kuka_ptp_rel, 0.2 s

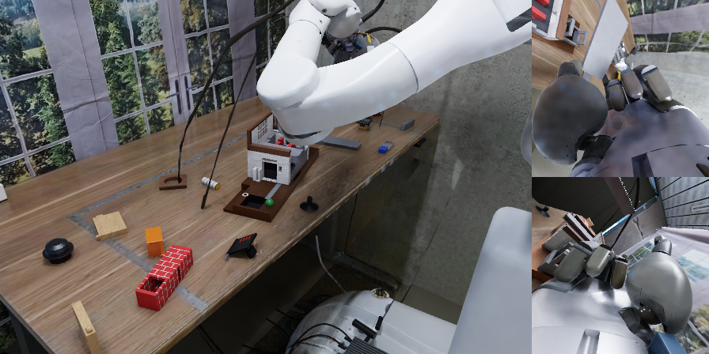R joints -16 -47 -42 -54 71 -34 65, 578 -186 235, -16 82 54, -19 -57 80, 67, tips -78 -122 231, -77 -202 231, -38 -144 129, -10 -143 128, 2 -156 117. L joints 7 41 52 -130 60 -41 -33, 419 -97 265, 64 -8 -76, 12 -97 20, 43, tips -67 138 224, -67 193 224, -30 148 125, -9 148 127, 6 160 114. Camera -58 863 550, 51 -71 -48, -81 -58 0

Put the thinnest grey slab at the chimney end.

R: PTP_REL {A1 -0.34, A2 -4.84, A3 0.51, A4 -7.89, A5 -1.29, A6 -0.80, A7 -5.21}
R: GRIP(69.8)
L: PTP_REL {A1 -2.20, A2 -1.01, A3 2.52, A4 0.10, A5 -8.12, A6 1.59, A7 -10.46}
L: GRIP(29.2)
